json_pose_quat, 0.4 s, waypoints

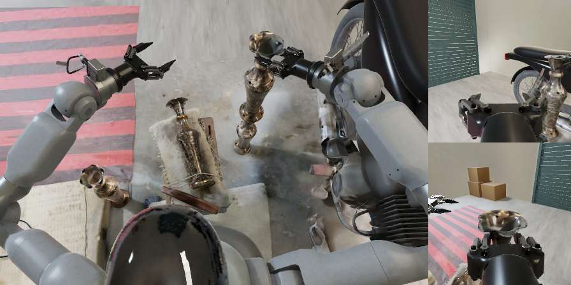R 622 -217 789, 69 63 -36, 67 -74 -1, 49. L 650 81 771, 70 -69 -21, -70 -71 0, 97. Camera 43 -43 1472, 40 -3 -92, -3 -100 1
{"right": {"position": [0.622, -0.217, 0.789], "rotation": [0.208, -0.770, -0.294, -0.527], "gripper": 0.049}, "left": {"position": [0.650, 0.081, 0.771], "rotation": [0.240, 0.719, -0.294, 0.582], "gripper": 0.097}}

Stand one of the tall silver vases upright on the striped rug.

{"right": {"position": [0.680, -0.061, 0.799], "rotation": [0.216, -0.760, -0.304, -0.532], "gripper": 0.007}, "left": {"position": [0.650, 0.082, 0.770], "rotation": [0.237, 0.720, -0.296, 0.581]}}
